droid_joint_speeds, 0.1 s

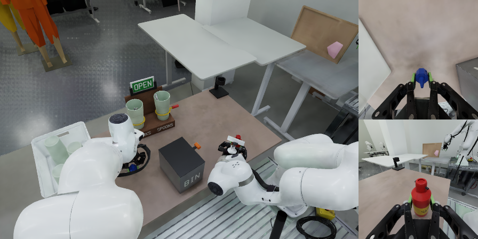R joints -13 -48 93 -158 -13 110 129, 247 -292 83, 48 -83 -27, -87 -50 0, 47. L joints -40 -9 15 -144 4 136 -11, 410 214 62, 0 -1 -100, -25 -97 1, 36. Camera -182 337 982, 59 -38 -72, -54 -84 1

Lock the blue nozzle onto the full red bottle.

[0.01, -0.01, -0.04, 0.04, -0.03, -0.06, -0.05, 0.92, 0.01, -0.07, -0.01, -0.03, 0.00, 0.01, -0.01, 1.00]
